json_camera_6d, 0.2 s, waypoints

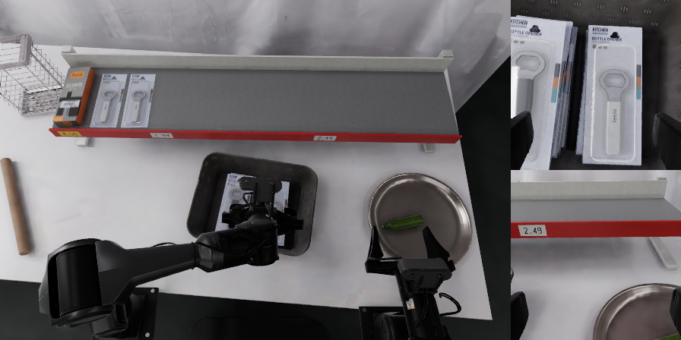R 298 130 704, 1 -82 58, 100 0 -2, 98. L 17 96 767, 5 -8 100, 100 9 -4, 84. Camera 881, -1 -40 -92
{"right": {"position": [0.298, 0.130, 0.704], "rotation": [-0.017, -0.576, -0.817, 1.000, -0.003, -0.019], "gripper": 0.098}, "left": {"position": [0.017, 0.096, 0.767], "rotation": [0.081, -0.993, -0.086, 0.995, 0.085, -0.043], "gripper": 0.084}}

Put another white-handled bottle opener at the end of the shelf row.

{"right": {"position": [0.298, 0.130, 0.704], "rotation": [-0.018, -0.576, -0.817, 1.000, -0.003, -0.019], "gripper": 0.098}, "left": {"position": [0.029, 0.105, 0.767], "rotation": [0.073, -0.992, -0.099, 0.996, 0.076, -0.034], "gripper": 0.085}}
